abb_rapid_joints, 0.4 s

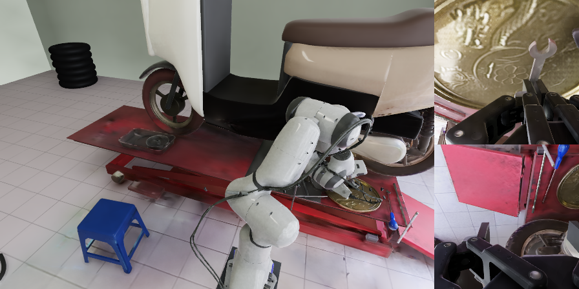R joints -3 -63 -7 -160 -3 125 -7, 348 -382 397, 49 1 -87, 0 100 2, 89. L joints -31 32 3 -128 10 195 -10, 577 -3 52, 49 -28 -83, 51 86 0, 8. Camera -527 258 900, 78 31 -54, 37 -93 0
T_ROB_R: MoveAbsJ [-2.6,-63.5,-7.4,-159.6,-2.8,125.2,-7.4], vmax, fine, tool0;
T_ROB_R: g_MoveTo 88.8;
T_ROB_L: MoveAbsJ [-31.5,32.3,3.4,-128.2,9.8,194.8,-9.6], vmax, fine, tool0;
T_ROB_L: g_MoveTo 8.3;

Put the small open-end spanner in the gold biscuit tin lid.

T_ROB_L: MoveAbsJ [-29.8,34.8,1.9,-127.4,10.8,195.2,-9.7], vmax, fine, tool0;
T_ROB_L: g_MoveTo 0.0;
